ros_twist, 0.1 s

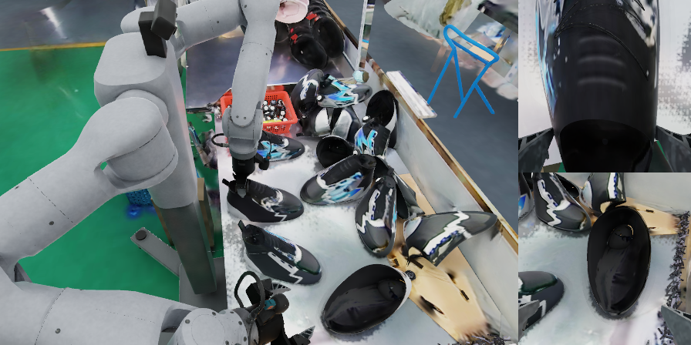R 253 -407 204, 77 29 -58, 35 -94 0, 82. L 187 12 104, -4 1 -100, -25 -97 0, 70. Camera 141 -603 850, 11 66 -74, 99 -16 0

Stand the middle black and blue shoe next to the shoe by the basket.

right_twist: {linear: {x: 0.000, y: 0.000, z: 0.000}, angular: {x: 0.00, y: 0.00, z: 0.00}}
right_gripper: {position: 0.082}
left_twist: {linear: {x: 0.000, y: -0.001, z: 0.052}, angular: {x: 0.00, y: 0.00, z: 0.00}}
left_gripper: {position: 0.030}
